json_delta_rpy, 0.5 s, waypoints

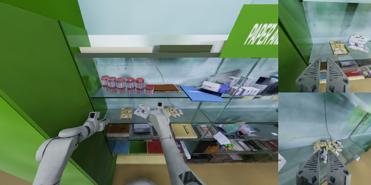R 639 -234 83, 70 -49 -52, -44 -87 23, 31. L 521 302 98, 81 -8 -59, -10 -99 0, 25. Base. Camera 58 25 638, 87 0 -50, -1 -100 0

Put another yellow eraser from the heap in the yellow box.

{"right": {"position": {"x": 16.2, "y": -41.9, "z": -10.7}, "rotation": {"roll": 2.9, "pitch": 5.7, "yaw": -3.2}}, "left": {"position": {"x": -0.1, "y": 0.1, "z": -0.1}, "rotation": {"roll": 0.1, "pitch": 0.1, "yaw": 0.1}}}
